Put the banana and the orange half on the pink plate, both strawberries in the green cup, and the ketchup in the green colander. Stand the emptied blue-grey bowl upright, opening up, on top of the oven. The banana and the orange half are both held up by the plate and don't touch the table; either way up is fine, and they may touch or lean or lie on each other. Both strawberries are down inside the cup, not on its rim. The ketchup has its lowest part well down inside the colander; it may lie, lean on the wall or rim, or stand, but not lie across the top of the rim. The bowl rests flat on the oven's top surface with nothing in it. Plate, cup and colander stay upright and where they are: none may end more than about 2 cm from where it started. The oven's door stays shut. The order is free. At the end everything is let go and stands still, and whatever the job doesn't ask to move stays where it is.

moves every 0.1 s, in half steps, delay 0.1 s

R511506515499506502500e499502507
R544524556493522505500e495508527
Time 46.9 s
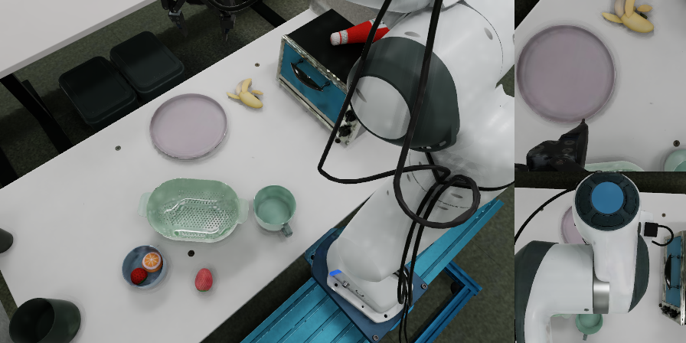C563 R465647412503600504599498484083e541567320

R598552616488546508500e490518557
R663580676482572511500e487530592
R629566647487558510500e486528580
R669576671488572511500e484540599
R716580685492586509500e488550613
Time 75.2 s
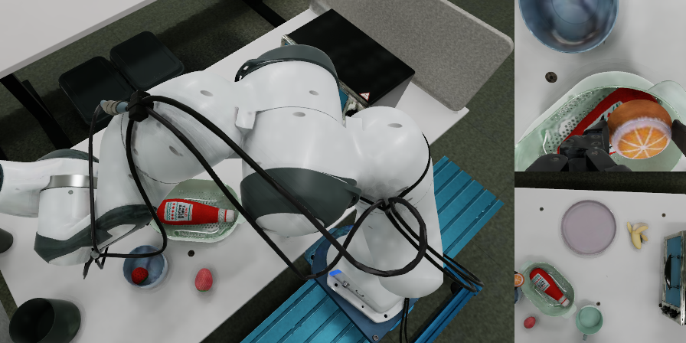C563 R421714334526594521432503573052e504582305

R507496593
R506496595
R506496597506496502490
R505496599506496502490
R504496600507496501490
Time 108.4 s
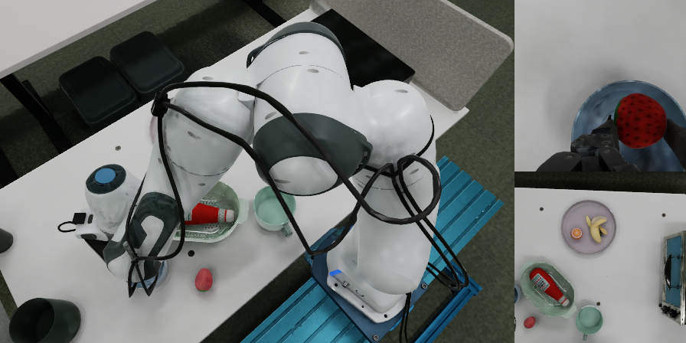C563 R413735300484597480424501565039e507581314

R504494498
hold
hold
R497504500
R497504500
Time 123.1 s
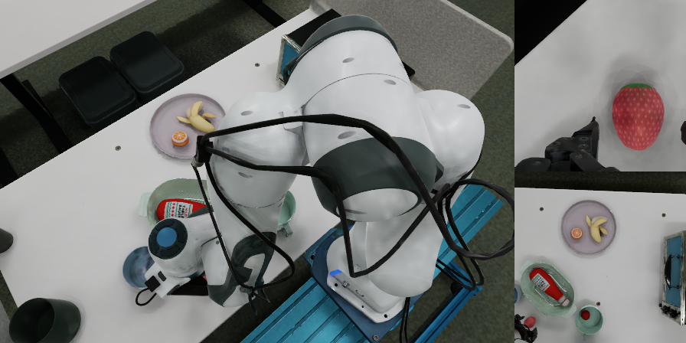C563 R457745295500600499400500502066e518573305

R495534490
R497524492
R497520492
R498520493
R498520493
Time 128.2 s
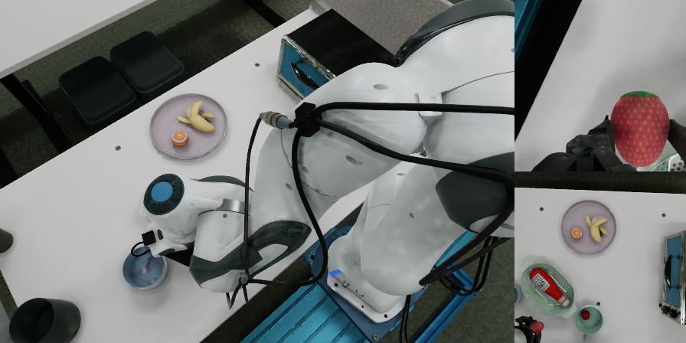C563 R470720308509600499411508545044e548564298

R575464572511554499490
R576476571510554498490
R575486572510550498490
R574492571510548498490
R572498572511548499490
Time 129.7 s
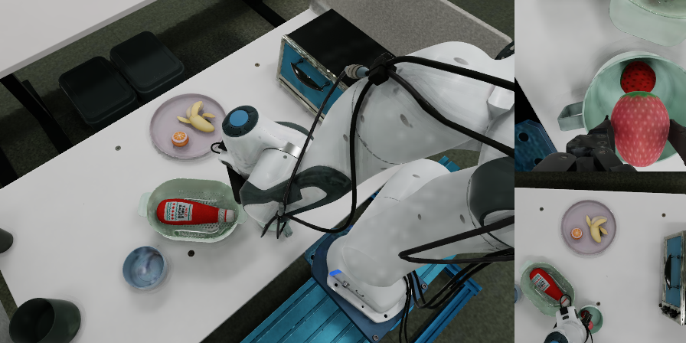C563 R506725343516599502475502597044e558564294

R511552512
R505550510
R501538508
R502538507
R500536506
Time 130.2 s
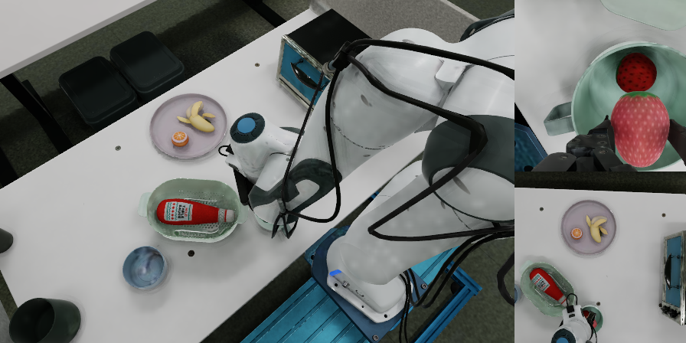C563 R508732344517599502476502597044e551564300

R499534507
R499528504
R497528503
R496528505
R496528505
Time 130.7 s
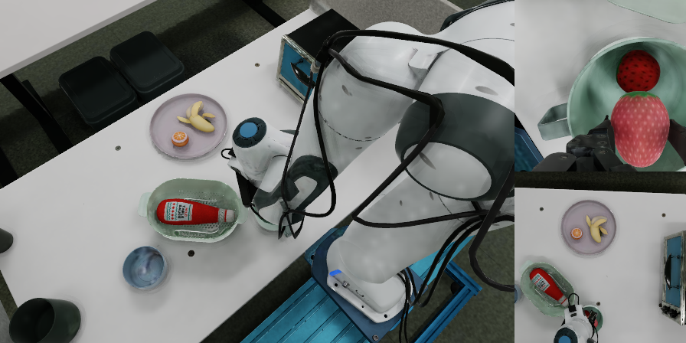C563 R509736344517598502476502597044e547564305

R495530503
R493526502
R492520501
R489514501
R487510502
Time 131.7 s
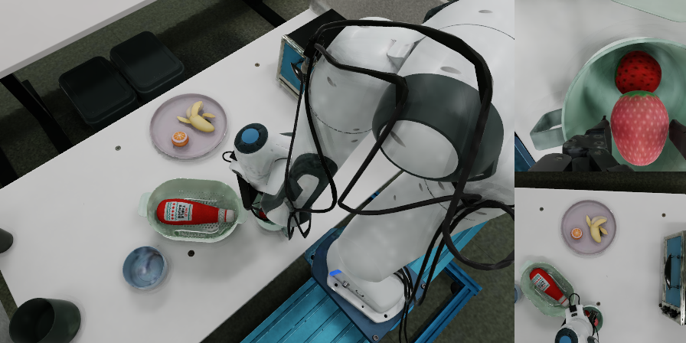C563 R509740344517599503477501597053e543565310

hold
hold
hold
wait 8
R497472497
R491448498
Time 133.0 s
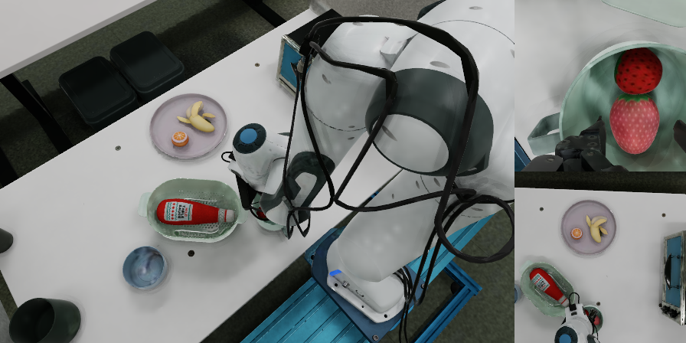C563 R509740345517599503477501597056e544565309

R470418485
R451394474503498503500
R432400460503498505481
R424416448503498508481
R447446454500498506483
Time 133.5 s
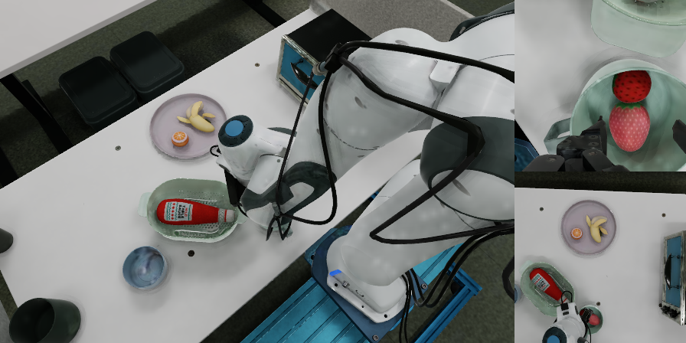C563 R501729342516599504478499598047e551564300

R447468452
R441478446497504503500
R426484439496504505500
R417486431495504503500
R412494427493504502500
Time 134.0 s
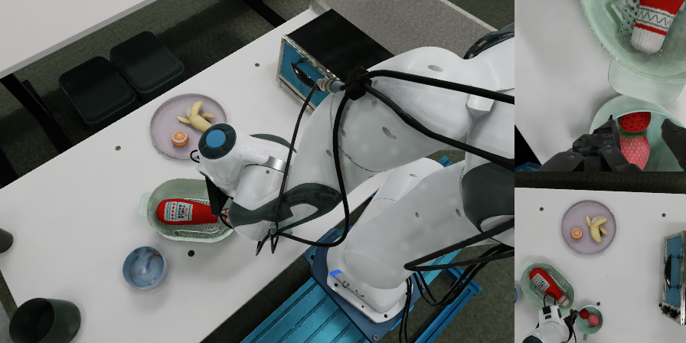C563 R488722335511599509477494597037e555564295

R412500425493504502500
R412506425492504501500
R412510425492506501500
R409512425492506501500
R409512425492506501500
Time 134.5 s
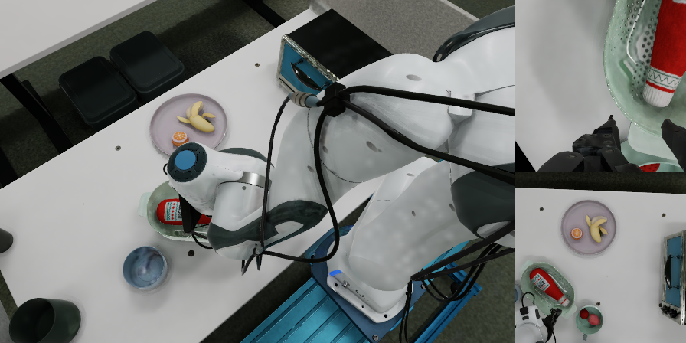C563 R473721326508599510478492597037e549564297

R408512426492504501500
R408512429494502500500
R410512433494502500500
R411514435497502500500
R410516436
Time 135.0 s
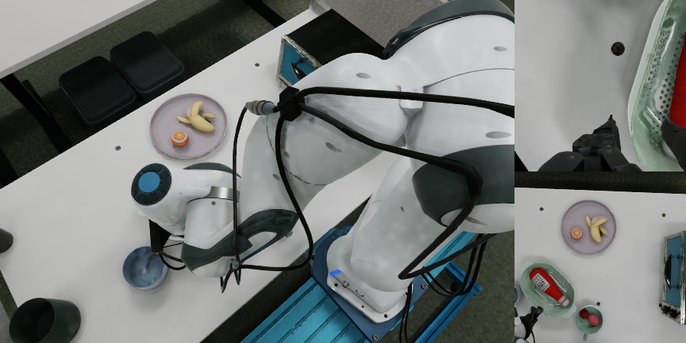C563 R457721315504599509480492598037e539565301

R411518435497502500500
R411520435
R413524436496502499500
R414526437496502499500
R414528437498502499500
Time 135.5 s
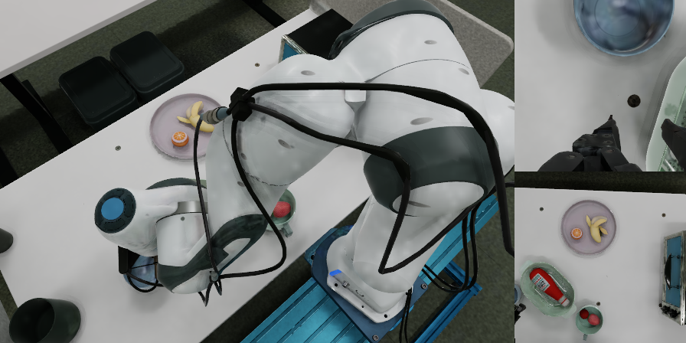C563 R441722305501600509481491598037e528569305

R416530438498502499500
R420532440
R441528455
R447528463500502497500
R454526471
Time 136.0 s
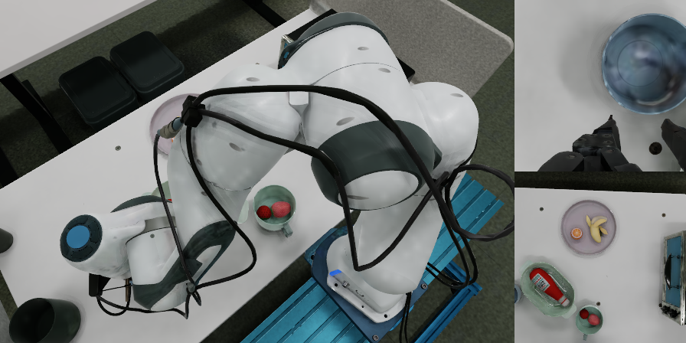C563 R428725296499600509482491598037e518573307

R457524474
R461522475
R467520477501502496500
R472518481
R477518483
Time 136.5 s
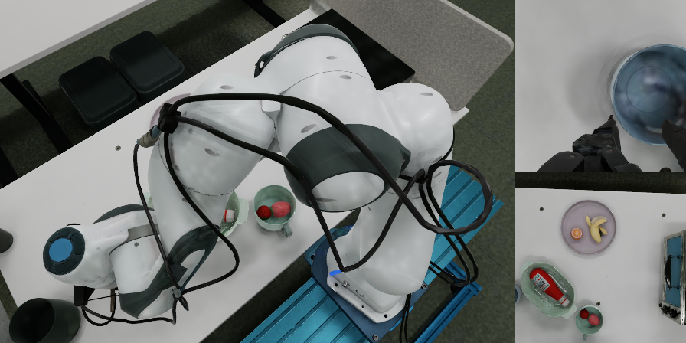C563 R421727292497600509483491598037e511577308

R480516486
R483516486503502497500
R483516486
R486516485
R491514489
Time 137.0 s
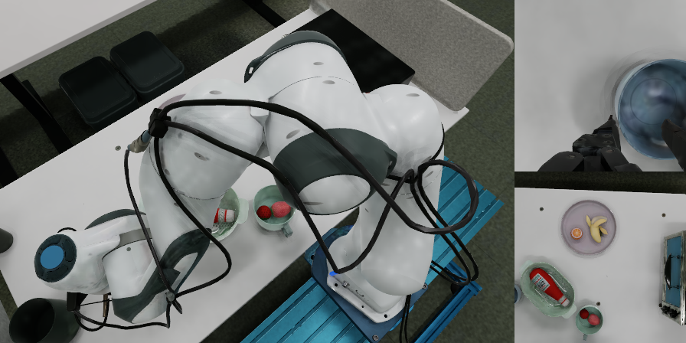C563 R418728290497600509484490598037e509579308

R494514492
R495512496
R498512496
R500512497
R501512496
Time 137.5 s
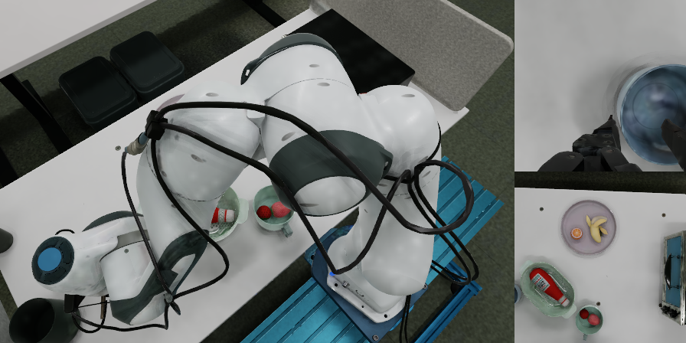C563 R417729290497600509484490598037e508579308

R498510496
R498508496
R497504497
hold
hold
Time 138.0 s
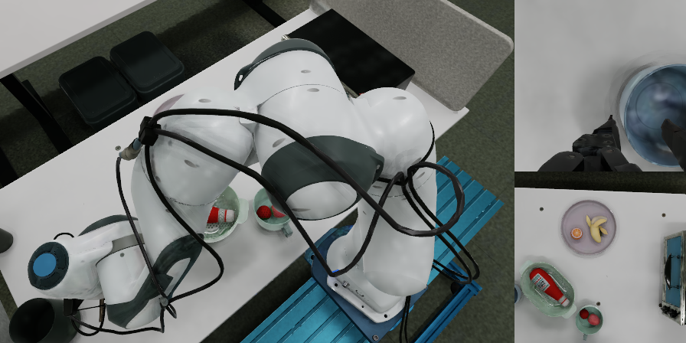C563 R417730289499600510484490598037e506581307

R502496501
R502496501
R502496501
R502496501
R502496501
R502496501
R502496501
R507514501
R510530498
R511552499
R512572495
R509574492
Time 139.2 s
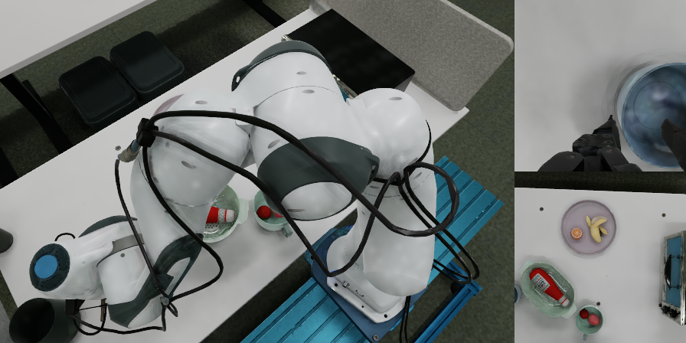C563 R417734290499599512484489598037e504582308

R506568490
R502556491
R498546490
R495530490
R494520492
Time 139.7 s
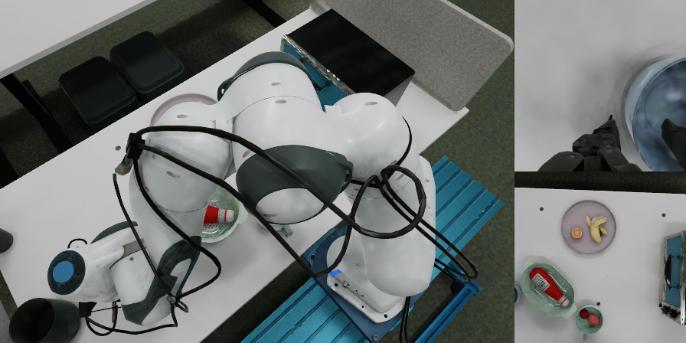C563 R419743290500599511483489598037e500586308

R491514492
R491510492
R491510492
R491510492
R494510495497500503462
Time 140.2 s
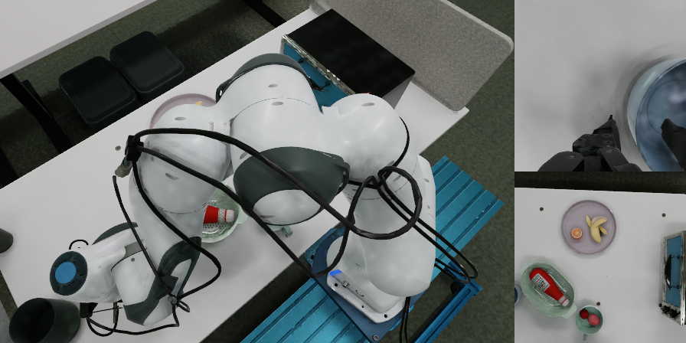C563 R419743290500599511484489598037e499586308

R497508495499500502462
R498506499499500502464
R500502500500500500479
R500500500500500500495
R500500500500500500495
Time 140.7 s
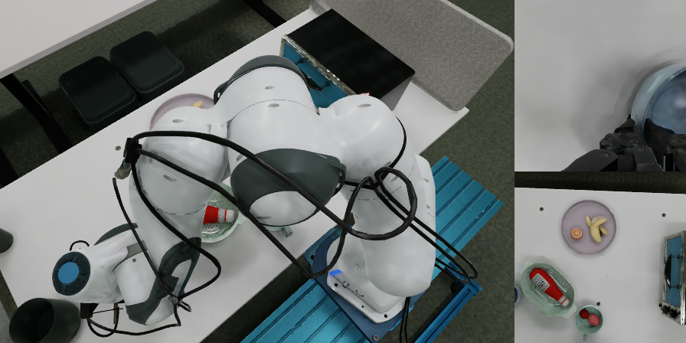C563 R418745289498599510484490598005e499587308

R500500500500500500495
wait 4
R500488500
R500478500
R500460500
R503444500
R507434501
R514430502
R519442503
R521456503
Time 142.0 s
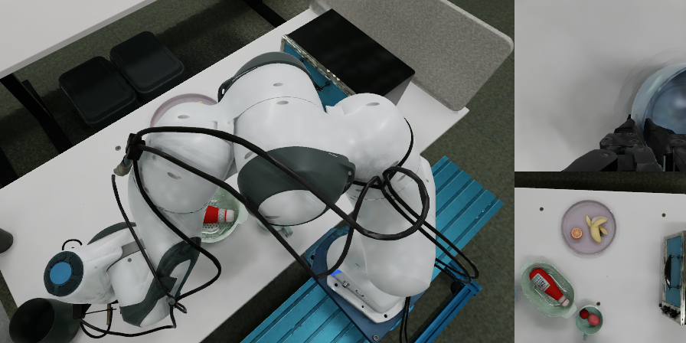C563 R415738289496599511484489598005e501585307

R524470502497498495495
R527478502497498495495
R528480501497498495495
R527480499497498495495
R526480501
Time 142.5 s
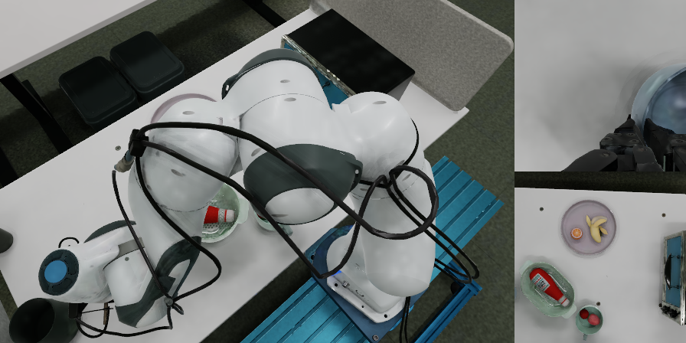C563 R416737289497599510484490598005e502584307

R519482503
R513488503
R507494501
hold
R498504499
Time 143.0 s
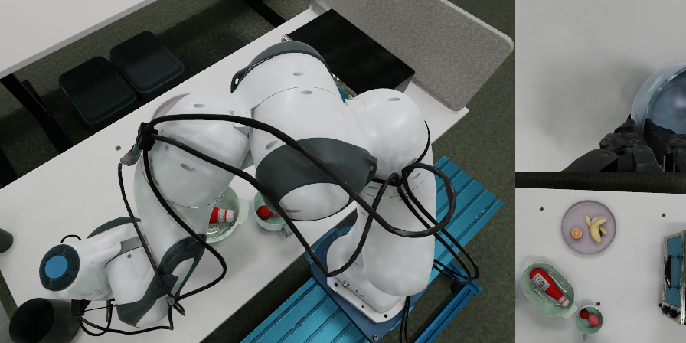C563 R419734289498599510483490598005e505581308

R496504499
R494504498
R494504498
R494504498
R494504498
R494504498
R494504498
R497480500
R500454503
R505408510
R511366518
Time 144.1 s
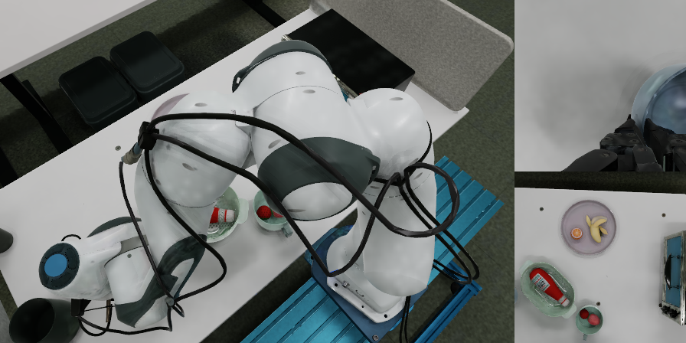C563 R418731288499600508484492598005e509579307

R530346533
R549342547
R570376560
R585412567
R574450555
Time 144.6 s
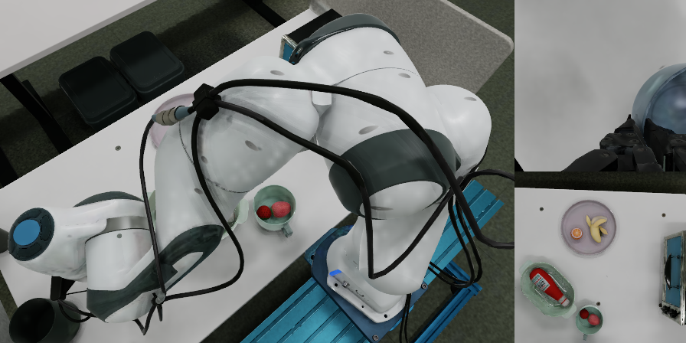C563 R423706295498600508483492598005e524570304

R575472557
R577482558
R580484566
R582480573
R581476575
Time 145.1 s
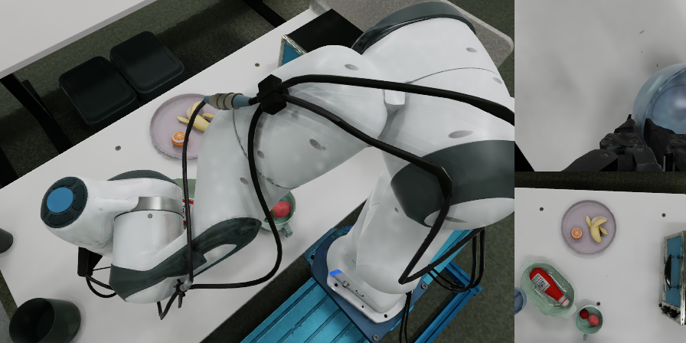C563 R435704303500600508483492598005e536566300

R581474575503500505495
R579474573503500505495
R578476572505500507495
R578478572505500507495
R578478569505500507495
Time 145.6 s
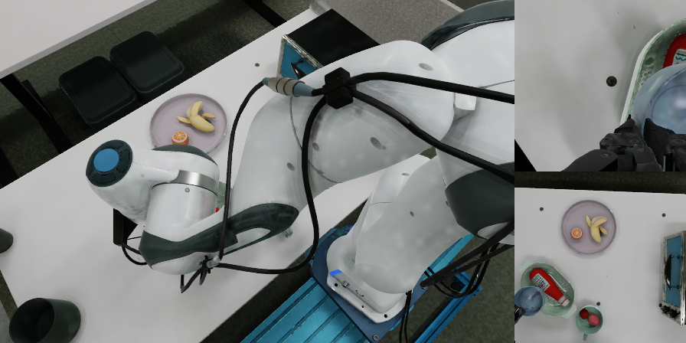C563 R450701317501600508483492598005e550564296

R578478569503500505495
R576476568503500505495
R578476566503500505495
R580476566503502505495
R582476565
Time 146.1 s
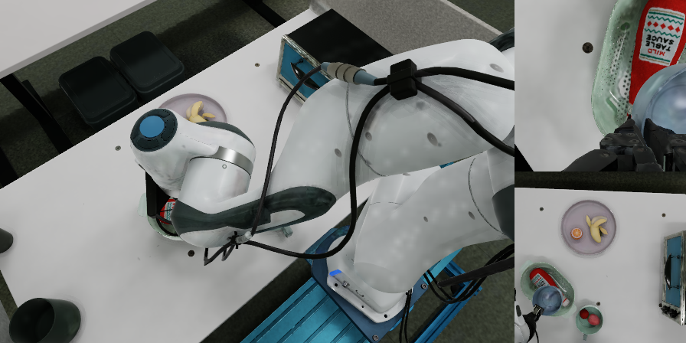C563 R463699329500600508483492598005e562564293

R584476564
R584476564
R585476567
R583476569
R585476573506498502495
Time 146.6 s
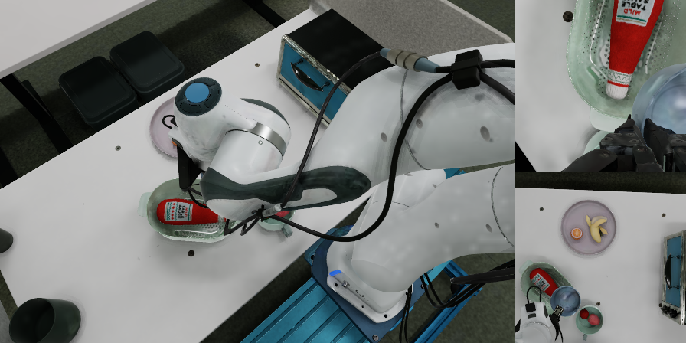C563 R477697340499600507484493599005e572566289

R585476573507498501495
R588476573507498501495
R586476571507498501495
R586478571507498501495
R586478571507498501495
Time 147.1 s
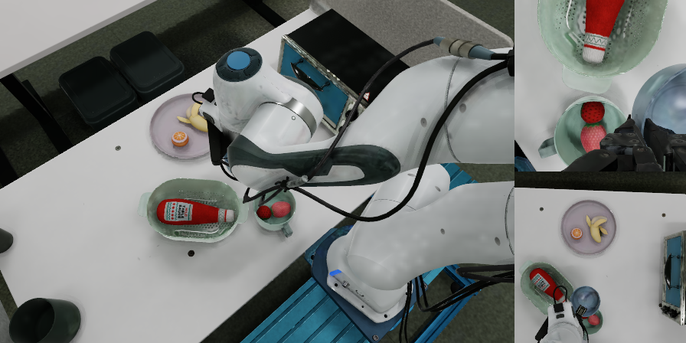C563 R490695353498600507484493598005e579569285

R586478568506498500495
R586478568506498500495
R585478567506498500495
R585480567507498498495
R585480567507500498495
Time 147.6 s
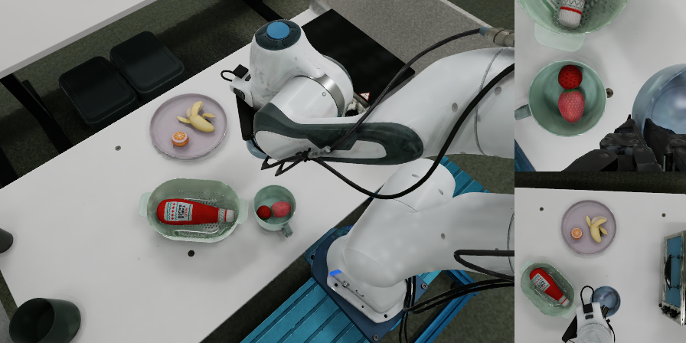C563 R504693365498600507484493598005e583571281

R585480567507500498495
R585478570506500500495
R585476570
R582472573507498498495
R584470574505498497495
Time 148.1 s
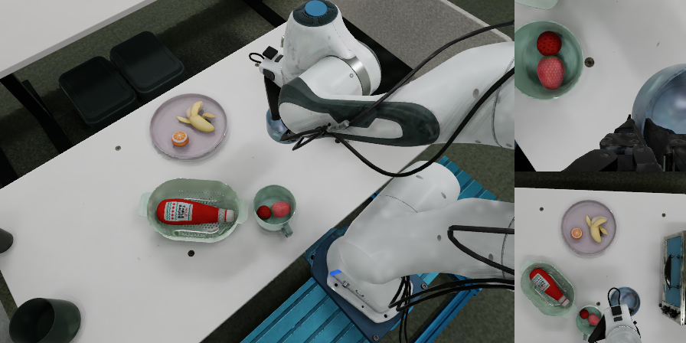C563 R518692376497600507484492598005e584572279

R584472574505498497495
R585474576504500495495
R587476577504500495495
R588480578502500494495
R590484580502500491495
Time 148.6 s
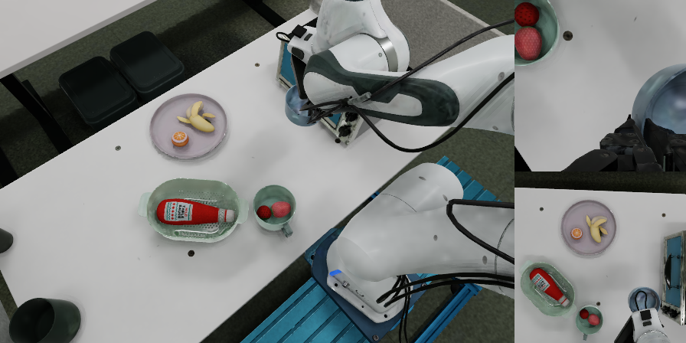C563 R530688386494599509484490598005e585572279

R593486582501500490495
R593488582499500489495
R594490583499500489495
R596490585500500487495
R599490585500500487495
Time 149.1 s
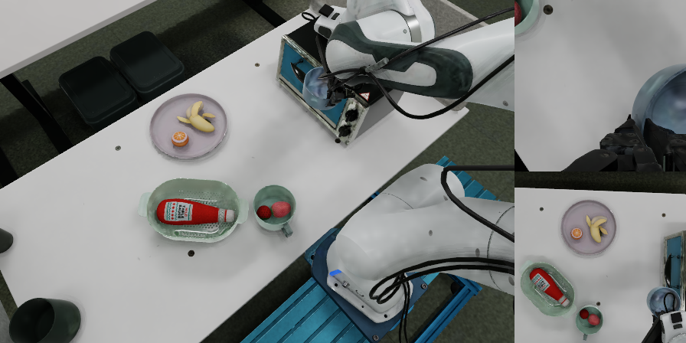C563 R543685397493599510484489598005e583571282

R599490585500500487495
R597490586500500487495
R597490586499500489495
R595490586499500489495
R589490587499500492495
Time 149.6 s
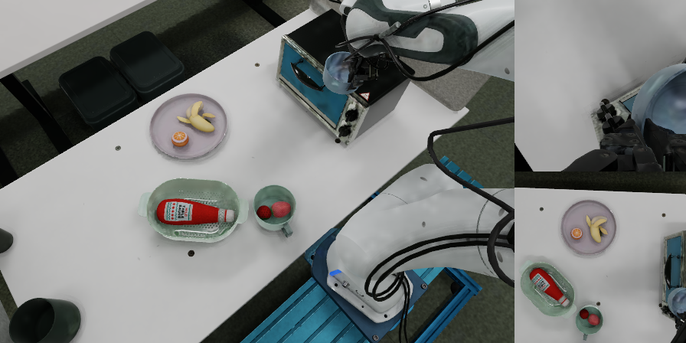C563 R560683410495599510484489598005e580568291

R582490586499500492495
R579488586498500493495
R581488587499502492495
R579488586499502492495
R562490569499502492495
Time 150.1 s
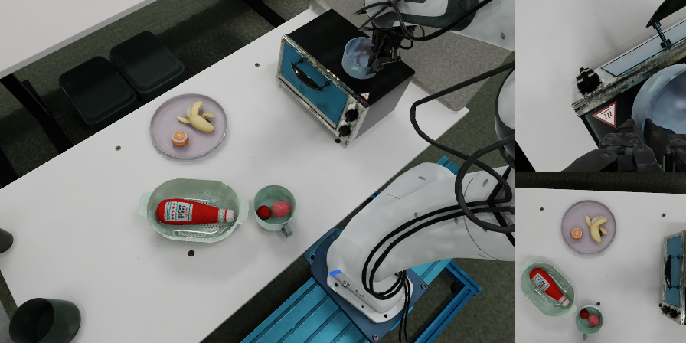C563 R573681422495599510484489598005e576566300

R548510557499500492495
R538526545499500492495
R530528536501500493495
R525532529501502493495
R519530527500502494495
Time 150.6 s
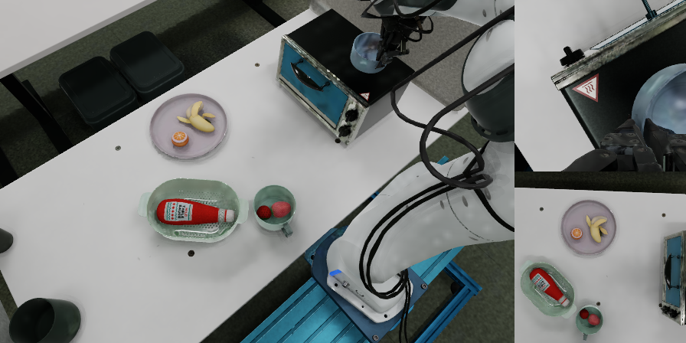C563 R579685427496599509483490598005e571565308

R515528523
R514526520501500493495
R514524520501500493495
R511524518
R511524515
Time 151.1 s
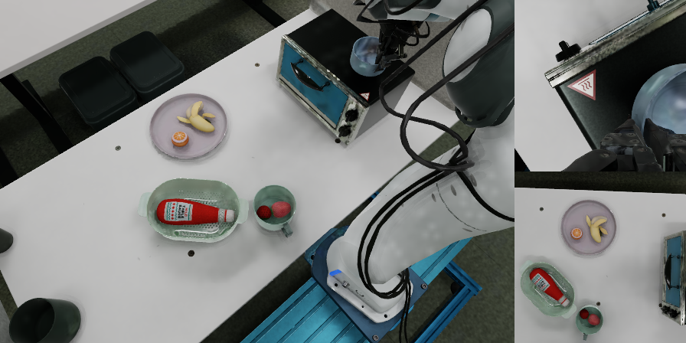C563 R579689428497600509484491598005e568565312

R511524515
R511520512
R511516512
R508510512
R508508512
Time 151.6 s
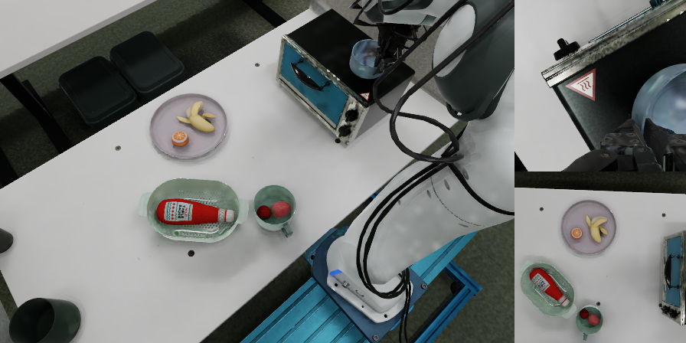C563 R579691429497600508484491598005e566565314

R508506512
R508506512503500497523
R508506509503500497523
R505504507501500498523
R503504503501500498512
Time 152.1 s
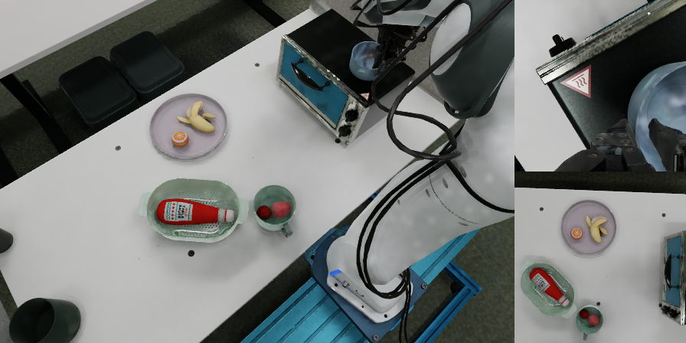C563 R580692430498600510484490598027e566565315

hold
hold
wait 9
R500476500
R500454500
R500414500
